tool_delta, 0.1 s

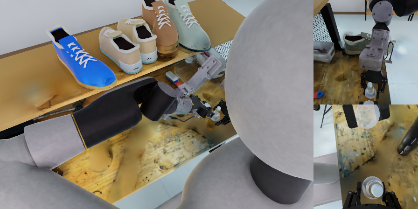R 237 664 418, -65 73 -21, -27 4 96, 38. L 167 547 393, 65 64 41, 53 1 -85, 21. Camera 724, 0 81 59, 100 0 0

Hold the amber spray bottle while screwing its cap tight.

R500500500500500500462 L500501501500500500479
